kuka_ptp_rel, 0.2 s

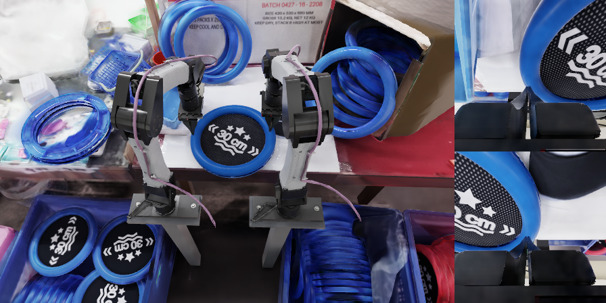R joints 8 96 70 -63 -1 11, 261 -141 80, 2 3 -100, -4 -100 -3, 0. L joints -13 97 68 -60 0 -12, 256 123 64, 2 0 -100, -3 -100 0, 0. Camera -332 -51 853, 54 6 -84, 4 -100 -4

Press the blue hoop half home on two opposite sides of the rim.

R: PTP_REL {A1 -0.14, A2 0.03, A3 0.05, A4 -0.01, A5 -0.06, A6 -0.18}
L: PTP_REL {A1 -0.18, A2 -0.01, A3 0.21, A4 -0.13, A5 -0.14, A6 -0.17}
